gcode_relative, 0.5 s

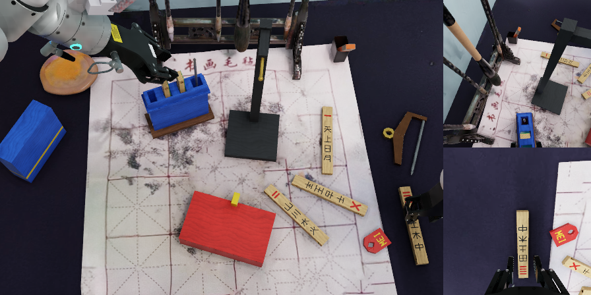R 372 -277 44, 0 1 -100, -1 100 1, 28. L 589 108 179, 18 -54 -82, -96 -29 -1, 28. Camera 164 52 808, 41 -3 -91, -6 -100 0

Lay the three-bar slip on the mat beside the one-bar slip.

T1 G91 G1 X0.0 Y0.0 Z0.0 A0.0 B0.0 C0.0 S29.2
T2 G91 G1 X1.4 Y-4.8 Z-12.5 A4.5 B1.1 C0.2 S29.3
